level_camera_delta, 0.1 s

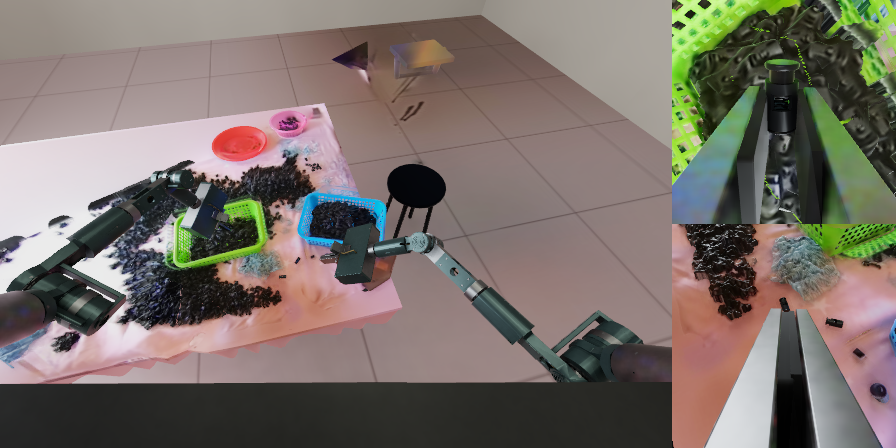R -27 720 407, -77 61 19, 24 0 97, 0. L -365 793 576, 26 95 18, -24 24 -94, 10. Base. Camera 911, 0 80 59, 100 0 0

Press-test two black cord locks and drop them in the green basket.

R505497499 L481529508502500503493 B500500500
